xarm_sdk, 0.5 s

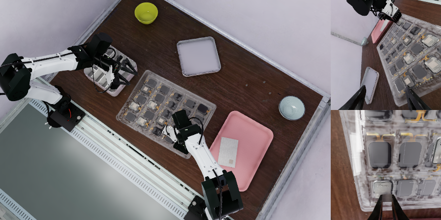R 181 -138 41, 3 4 -100, 99 12 4, 15. L 256 190 155, 17 -89 -42, -63 23 -74, 64. Camera -17 -179 1175, 23 16 -96, 58 -81 0
right.set_servo_cartesian([181.2, -137.5, 41.1, 177.8, -2.0, 96.8])
right.set_gripper_position(134)
left.set_servo_cartesian([255.5, 190.3, 154.8, -119.6, -31.0, -152.5])
left.set_gripper_position(575)

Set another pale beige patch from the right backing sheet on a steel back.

right.set_servo_cartesian([177.5, -137.7, 32.6, 179.0, -0.7, 96.2])
right.set_gripper_position(102)
left.set_gripper_position(580)
